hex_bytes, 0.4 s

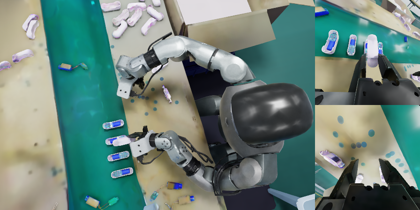R -87 814 266, 12 99 -10, -91 15 39, 48. L -104 778 38, -84 55 4, -20 -36 91, 25. Camera 864, 0 98 22, 100 0 0

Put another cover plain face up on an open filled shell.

6719037BE6F05966A66417F67DA8729477AA983FFF
